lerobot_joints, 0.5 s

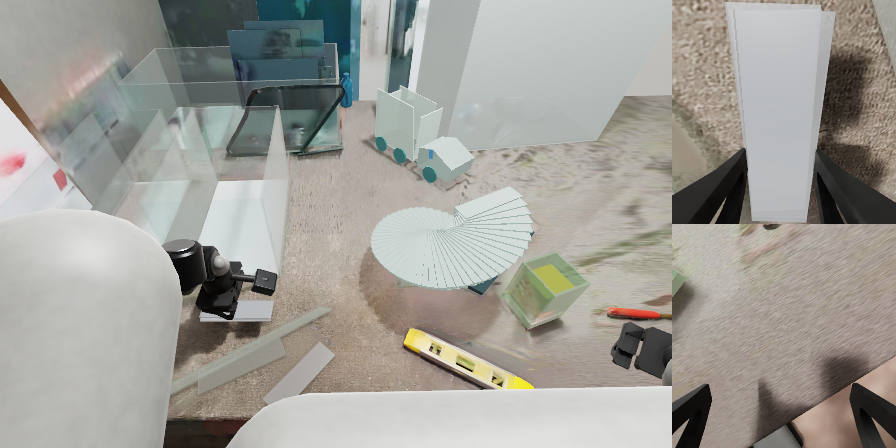R joints 37 16 57 -141 58 89 20, 270 -439 98, 35 -23 -91, -54 -84 0, 89. L joints -16 62 -40 -110 -29 27 -64, 434 288 30, 0 0 -100, -100 2 0, 42. Torso joints 703. Base. Camera 65 58 650, 70 1 -71, -1 -100 -2
{"right_j1.pos": 36.9, "right_j2.pos": 15.5, "right_j3.pos": 57.3, "right_j4.pos": -140.9, "right_j5.pos": 57.9, "right_j6.pos": 89.5, "right_j7.pos": 19.5, "right_grip.pos": 99, "left_j1.pos": -15.7, "left_j2.pos": 62.5, "left_j3.pos": -39.7, "left_j4.pos": -109.6, "left_j5.pos": -28.8, "left_j6.pos": 26.9, "left_j7.pos": -64.3, "left_grip.pos": 47, "t1.pos": 703.0, "forward.pos": 0.0, "left.pos": 0.0, "turn_left.pos": 0.0}

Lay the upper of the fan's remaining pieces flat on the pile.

{"right_j1.pos": 36.9, "right_j2.pos": 15.5, "right_j3.pos": 57.3, "right_j4.pos": -140.9, "right_j5.pos": 57.9, "right_j6.pos": 89.5, "right_j7.pos": 19.5, "right_grip.pos": 99, "left_j1.pos": -15.6, "left_j2.pos": 61.9, "left_j3.pos": -39.5, "left_j4.pos": -108.9, "left_j5.pos": -28.8, "left_j6.pos": 26.7, "left_j7.pos": -64.3, "left_grip.pos": 31, "t1.pos": 703.0, "forward.pos": 0.0, "left.pos": 0.1, "turn_left.pos": 0.0}
